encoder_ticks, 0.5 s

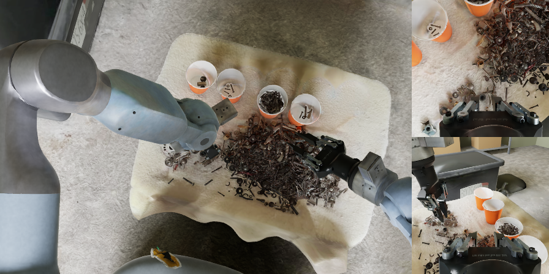R joints 9 24 -75 97 61 4 -20, 482 -129 171, 39 75 -54, 89 -46 0, 30. L joints -43 -77 116 -95 -133 24 -20, 441 65 71, 12 -7 -99, -68 -74 -3, 22. Camera 132 -10 1302, 26 7 -96, 25 -97 0
2149,2321,1195,3156,2740,2096,1821,30,1554,1171,3369,962,536,2322,1820,22

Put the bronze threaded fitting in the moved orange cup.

2149,2321,1195,3156,2740,2096,1821,30,1623,1180,3345,967,572,2305,1787,21
